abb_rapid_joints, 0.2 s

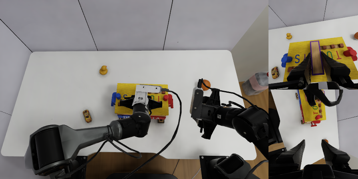R joints 29 52 -47 0 60 -51, 191 -201 240, 40 24 -89, 91 -22 35, 55. L joints -68 103 -64 57 51 -100, 281 4 164, 70 -3 -71, -5 -100 -1, 31. Camera 12 8 854, 40 3 -92, 0 -100 -4
T_ROB_R: MoveAbsJ [29.1,52.3,-46.6,-0.1,60.4,-50.8], vmax, fine, tool0;
T_ROB_R: g_MoveTo 55.0;
T_ROB_L: MoveAbsJ [-68.2,102.6,-64.3,57.4,51.3,-100.0], vmax, fine, tool0;
T_ROB_L: g_MoveTo 31.0;

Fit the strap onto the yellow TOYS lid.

T_ROB_R: g_MoveTo 55.5;
T_ROB_L: MoveAbsJ [-68.2,102.2,-63.8,56.8,50.2,-99.8], vmax, fine, tool0;
T_ROB_L: g_MoveTo 0.0;
